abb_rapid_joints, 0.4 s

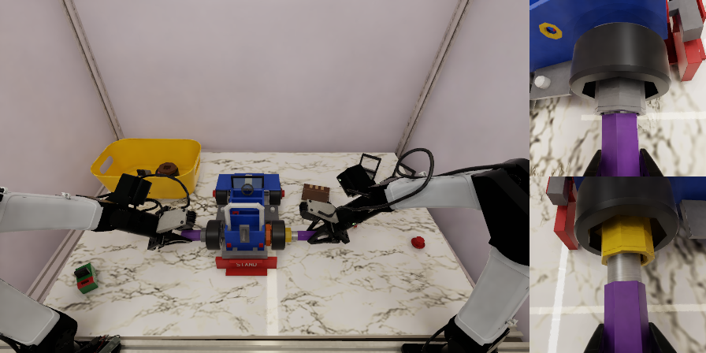R joints 28 101 57 -21 -40 -53, 281 -135 58, -1 72 -70, 100 0 -1, 29. L joints -19 86 38 -9 38 66, 278 206 59, 23 -70 -67, -96 -4 -29, 28. Camera -161 -1 647, 76 0 -65, 0 -100 1
T_ROB_R: MoveAbsJ [27.9,100.8,56.6,-21.1,-40.1,-53.1], vmax, fine, tool0;
T_ROB_R: g_MoveTo 29.2;
T_ROB_L: MoveAbsJ [-18.7,86.3,38.2,-8.9,37.6,65.5], vmax, fine, tool0;
T_ROB_L: g_MoveTo 27.8;

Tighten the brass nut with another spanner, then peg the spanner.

T_ROB_R: MoveAbsJ [27.8,95.7,50.5,-13.6,-35.7,-56.2], vmax, fine, tool0;
T_ROB_R: g_MoveTo 0.0;
T_ROB_L: g_MoveTo 0.0;
